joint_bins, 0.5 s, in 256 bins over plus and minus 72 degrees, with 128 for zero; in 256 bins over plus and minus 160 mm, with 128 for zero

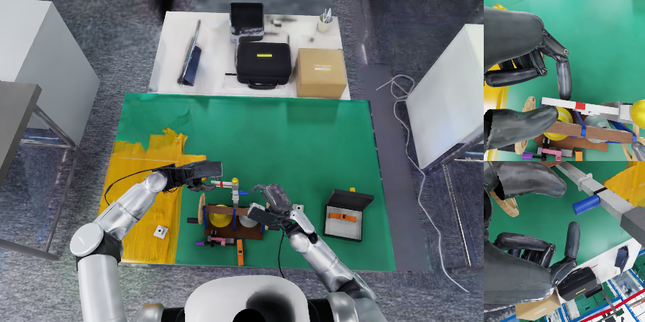R joints -24 -12 39 -95 24 2 18, 432 -40 239, 27 74 -62, 93 -4 36, 30, tips 71 132 67, 40 133 143, 26 99 68, 2 107 71, -20 113 68. L joints -71 25 -71 -71 42 -29 24, 464 83 290, -41 -63 -66, -87 49 7, 9, tips 44 -128 75, 7 -123 143, -8 -97 68, -29 -99 69, -49 -98 67. Camera 79 14 1326, 41 -2 -91, -3 -100 1

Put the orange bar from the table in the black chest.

113 111 156 121 156 148 103 93 129 127 129 128 129 129 128 128 128 128 128 128 128 128 128 134 125 129 134 119 128 120 7 128 128 128 128 128 128 128 128 128 128 128 128 128 128 128
